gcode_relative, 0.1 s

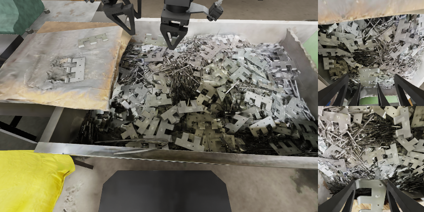R 597 -18 242, 1 3 -100, -98 17 -1, 51. L 619 92 283, -1 -26 -97, 99 -15 3, 75. Base. Camera 219 23 503, 51 0 -86, 0 -100 0

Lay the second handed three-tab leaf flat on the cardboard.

T1 G91 G1 X2.1 Y3.2 Z3.4 A0.1 B-0.3 C0.0 S37.5
T2 G91 G1 X0.0 Y0.0 Z0.0 A0.0 B0.0 C0.0 S75.9
